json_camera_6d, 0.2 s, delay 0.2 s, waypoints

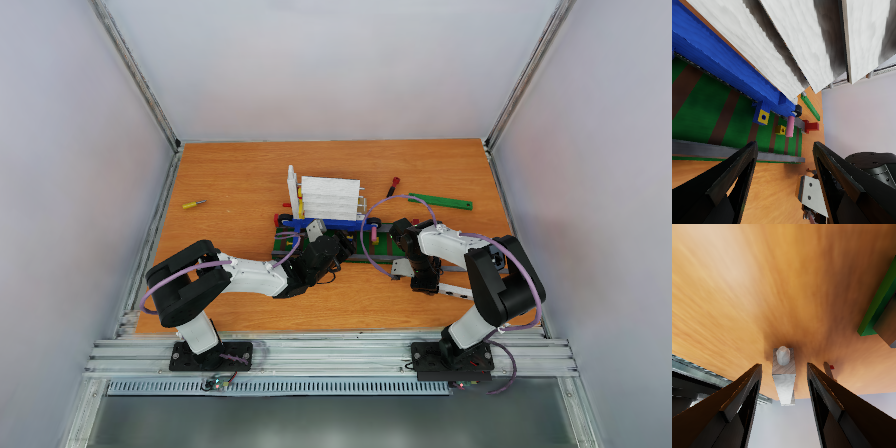R 265 168 973, 37 54 76, 25 -84 48, 46. L 25 47 955, 50 -39 77, 60 -48 -63, 58. Camera 944, 0 -52 -85
{"right": {"position": [0.265, 0.168, 0.973], "rotation": [-0.896, -0.008, 0.443, 0.246, -0.841, 0.482], "gripper": 0.046}, "left": {"position": [0.025, 0.047, 0.955], "rotation": [-0.623, -0.782, 0.007, 0.602, -0.485, -0.635], "gripper": 0.058}}

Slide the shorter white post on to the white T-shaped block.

{"right": {"position": [0.266, 0.168, 0.975], "rotation": [-0.897, -0.008, 0.442, 0.246, -0.840, 0.484], "gripper": 0.041}, "left": {"position": [0.024, 0.047, 0.955], "rotation": [-0.627, -0.779, 0.012, 0.595, -0.489, -0.638], "gripper": 0.058}}
